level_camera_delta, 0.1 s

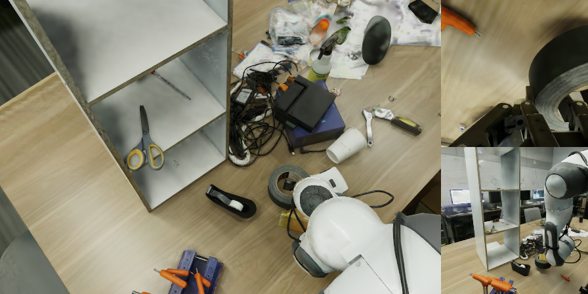R 246 1027 374, 16 90 40, -95 3 31, 31. Camera 1115, -1 89 45, 100 1 0

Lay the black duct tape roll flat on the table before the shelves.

R495509509503505502469
